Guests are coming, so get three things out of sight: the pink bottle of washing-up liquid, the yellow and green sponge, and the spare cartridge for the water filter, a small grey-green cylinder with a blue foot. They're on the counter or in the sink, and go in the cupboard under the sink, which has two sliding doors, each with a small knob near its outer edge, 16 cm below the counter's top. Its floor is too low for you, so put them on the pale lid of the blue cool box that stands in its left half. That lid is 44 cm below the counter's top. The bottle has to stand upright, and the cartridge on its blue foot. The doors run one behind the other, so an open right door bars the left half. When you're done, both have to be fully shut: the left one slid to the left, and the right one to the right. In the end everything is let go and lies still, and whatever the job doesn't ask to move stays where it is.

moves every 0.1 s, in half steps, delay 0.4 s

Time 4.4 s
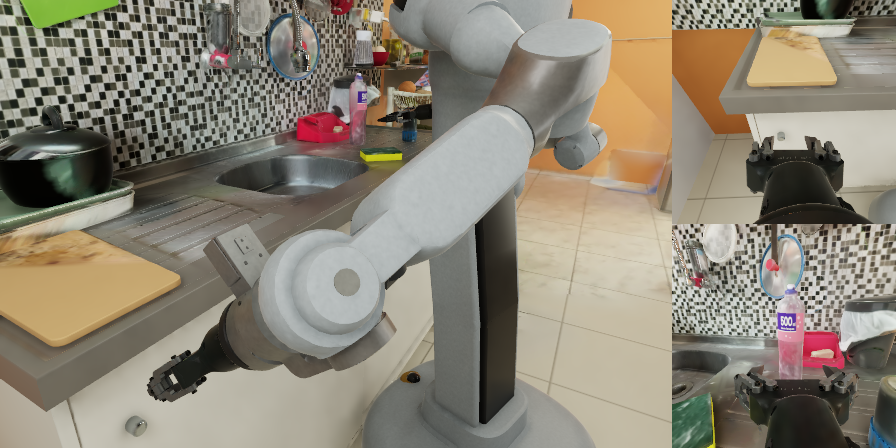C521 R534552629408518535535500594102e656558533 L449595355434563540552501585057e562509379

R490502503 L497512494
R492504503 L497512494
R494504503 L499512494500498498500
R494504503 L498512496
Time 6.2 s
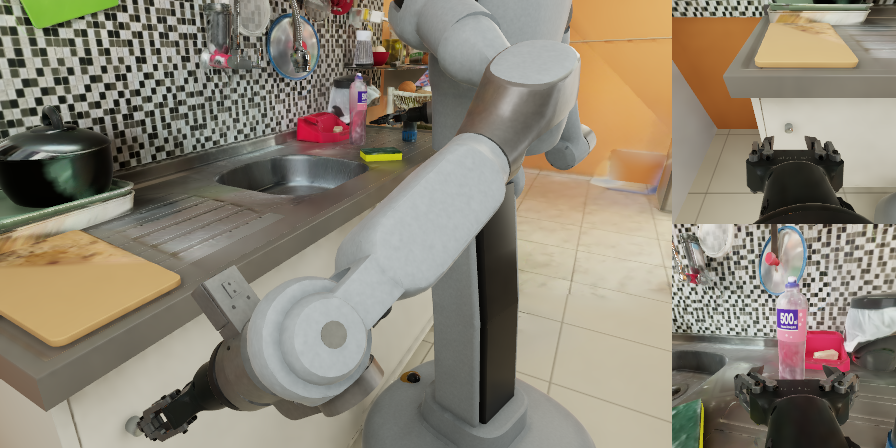C521 R527555632408518534535500594102e652560539 L445605353433564539550500586057e554514379

R466510514 L468538516
R468506512 L472532515
R475502509 L477524509
R481500506 L483520510
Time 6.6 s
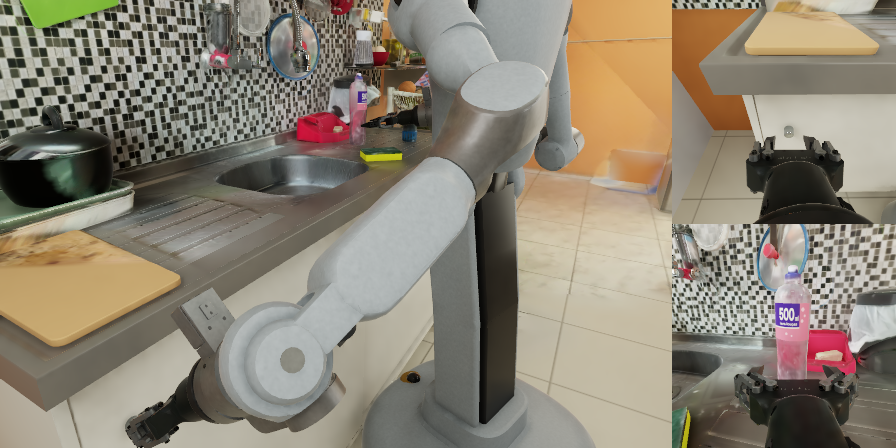C521 R520558635408518534535500594102e647561542 L437613358434564539551501586052e548519380

R489500505500500502460e501498510 L492510503500498500476
R496500502500500502460e505498509 L498504500500498500476
R500500500500500500460 L500500498500500500483
R500498500500500500460
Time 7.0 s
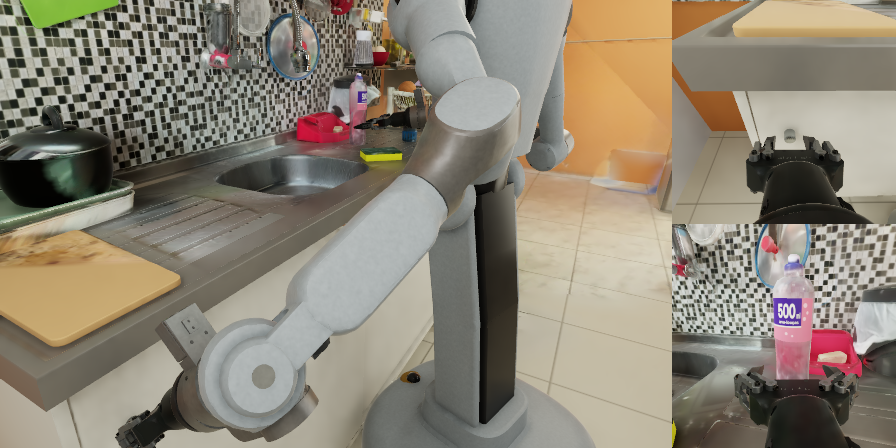C521 R515559636408518534535500594102e643562545 L432618361433564539551501586051e543523382

R500498500500500500460
R500498500500500500460
R498498500500500500460
R498498500500500500460
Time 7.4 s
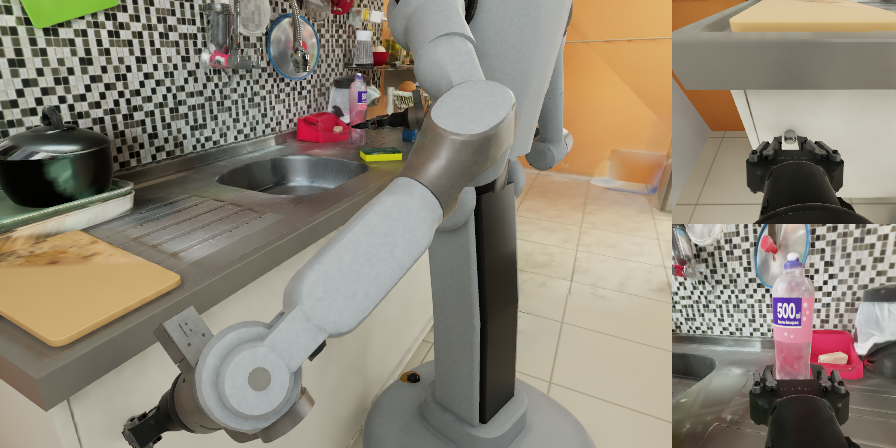C521 R514559637408518534535500594059e643562546 L432619361433564538550501586028e542523382

R500492500 L505500507
R500486500 L508500515
R500472500 L519500530
R500460502 L527500541
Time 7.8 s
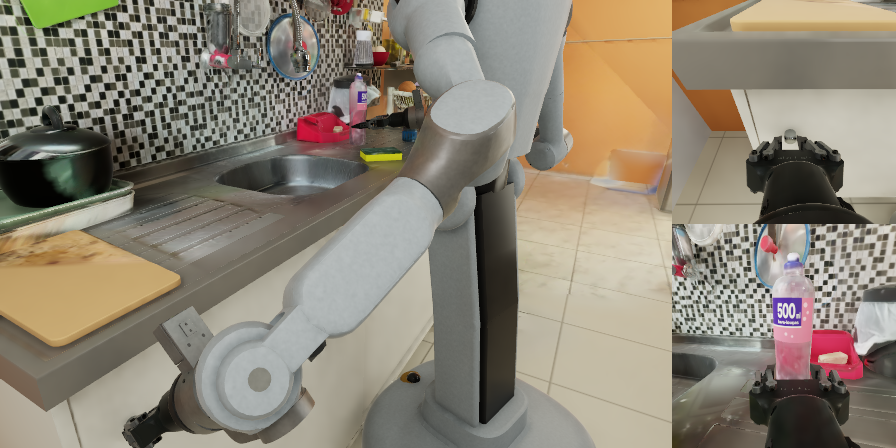C521 R514559637408518534535500594058e644562546 L432619361433564538550501586028e543523382

R500454504 L539500563
R502456504 L542500569
R502460504 L538500567
R502462504 L538500567
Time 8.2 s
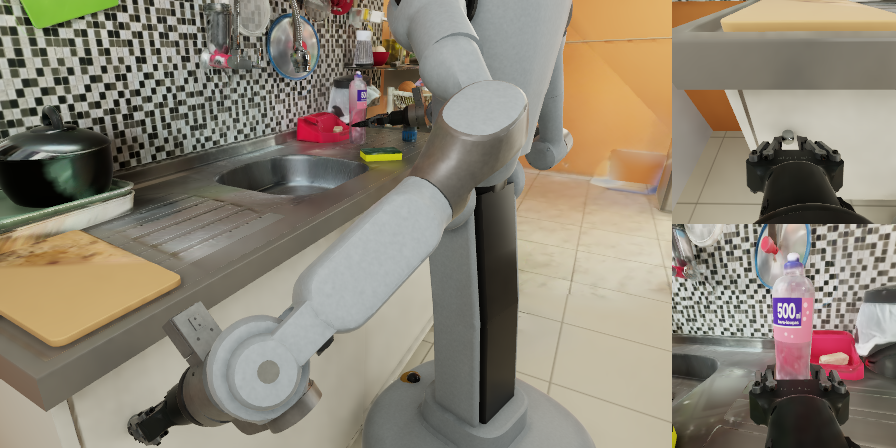C521 R514556636408519534534501594058e643562547 L434619365432563537549501587028e549523383

R500462504e508494519 L538500567
R500464504e510492519 L538498567
R500478500 L540498571
R498490498 L540498571
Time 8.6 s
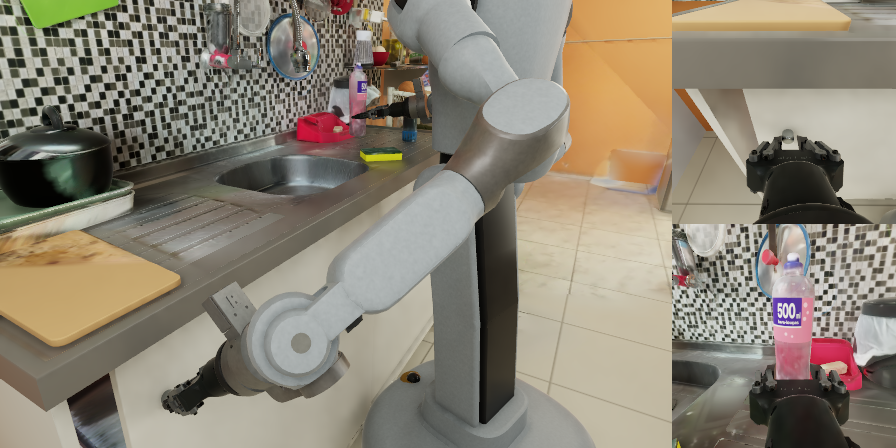C521 R514549636408519534534501594058e643561549 L441619376432564537549501587028e561523385

R500496500 L537498567
L538500569e534466498
L538500569e531458494
Re515492512 L538498567
